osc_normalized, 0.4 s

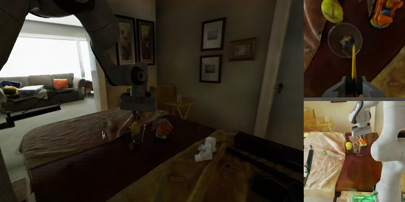R 544 174 182, -20 -13 -97, 55 -83 -1, 7. Camera 117 -427 480, 64 72 -27, 75 -66 0

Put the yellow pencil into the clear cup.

[-0.002, 0.002, -0.072, 0.000, 0.000, 0.000, 0.90]
